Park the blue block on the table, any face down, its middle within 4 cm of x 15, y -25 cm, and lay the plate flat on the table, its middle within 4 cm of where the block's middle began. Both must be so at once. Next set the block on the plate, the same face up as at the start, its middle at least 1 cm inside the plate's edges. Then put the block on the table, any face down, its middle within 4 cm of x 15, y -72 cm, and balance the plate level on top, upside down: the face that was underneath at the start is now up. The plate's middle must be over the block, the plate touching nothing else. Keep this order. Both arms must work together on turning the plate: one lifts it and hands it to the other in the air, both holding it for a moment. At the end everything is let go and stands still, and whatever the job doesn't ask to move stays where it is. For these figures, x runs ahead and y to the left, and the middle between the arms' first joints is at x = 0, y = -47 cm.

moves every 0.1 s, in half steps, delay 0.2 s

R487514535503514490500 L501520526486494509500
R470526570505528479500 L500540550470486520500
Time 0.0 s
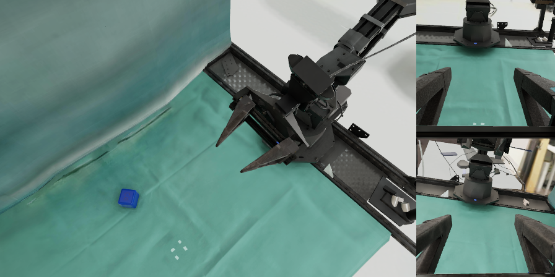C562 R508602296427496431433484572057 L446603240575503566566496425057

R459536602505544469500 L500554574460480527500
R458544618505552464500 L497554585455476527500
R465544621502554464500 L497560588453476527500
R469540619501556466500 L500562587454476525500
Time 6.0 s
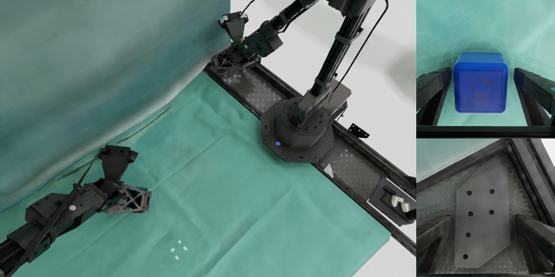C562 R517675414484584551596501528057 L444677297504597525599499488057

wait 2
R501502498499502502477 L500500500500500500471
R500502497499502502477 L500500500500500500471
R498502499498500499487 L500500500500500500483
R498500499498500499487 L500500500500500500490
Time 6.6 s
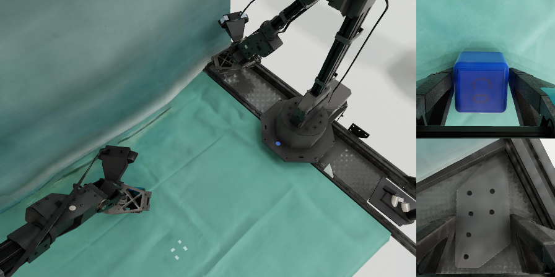C562 R517675414484584551596502527047 L444677297504597525599499488039

R501502498498500499487 L500500500500500500490
L500500500500500500490
hold
hold
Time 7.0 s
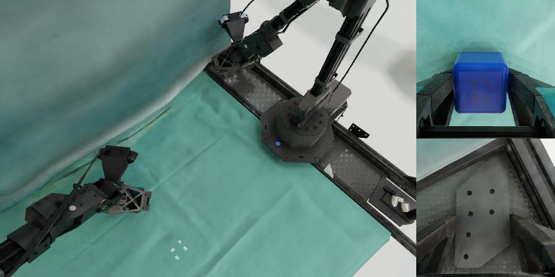C562 R517675414484585551596502527047 L444677297504597525599499488039

L495472494
L488444486500502500490
R502476491 L461438456503508500490
R502466484 L466452465504508498490
R500436480 L451464449504508498490
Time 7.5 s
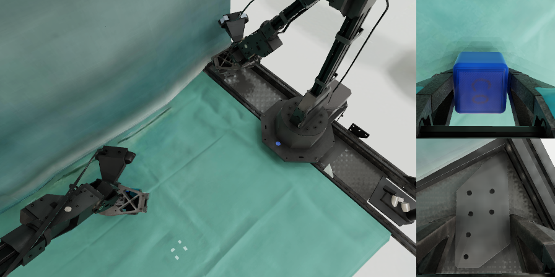C562 R518674412485585550596500528047 L440672292504597524599500486039

R498442486504504505490 L466476465503506500490
R478440456502486507490 L447480444504510498490
R457442423501466506490 L428488419501514498490
R432454400501448506490 L409490401501516498490
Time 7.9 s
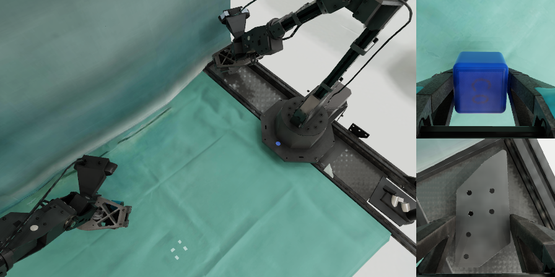C562 R518667408484586549595500531047 L433669285505597524598500481039

R423476393501442506490 L403494396501514498490
R421490389502438504490 L411502399501514498490
R418494389502434504490 L414512404501514498490
R416494388502432504490 L442532434501508498490
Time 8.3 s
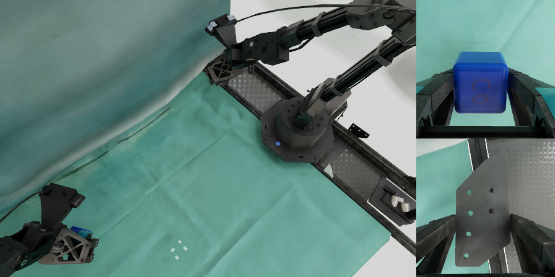C562 R504663386465586538576501566047 L415669265508597524595499470039

R416494388502434504490 L467550461
R415496387500434503490 L489540482
R409492388499432504490 L497524490
R403488389500434507490 L499512494
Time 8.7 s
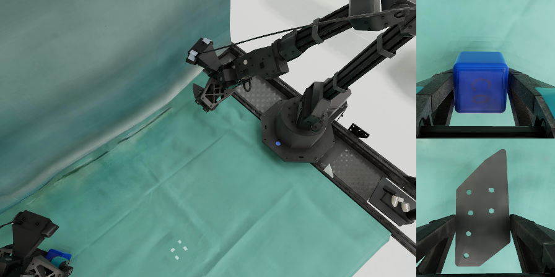C562 R492665365454586521541500591047 L409674259509596525595499468039

R403488389498436509490 L501508496
R403488386497436508490 L499508494
R403486386494440508490 L501508496
R401484385494442508490 L501506496
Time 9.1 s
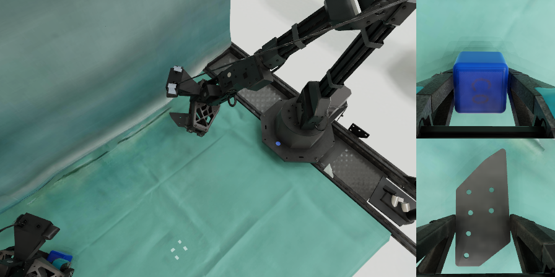C562 R478666345450587500498499600047 L409674258509596525595499468039

R401484385492444507490
R404484381492442507490
R404484381492442507490
R403482379492440507490
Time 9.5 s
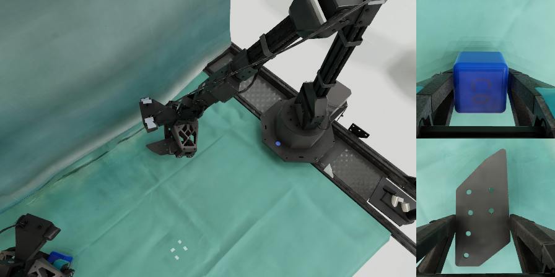C562 R466667328453587481464500593047 L409675258509597524595499468039

R405480380494438505490
R413492393495444506490
R422504407495452506490
R442522440497470508490
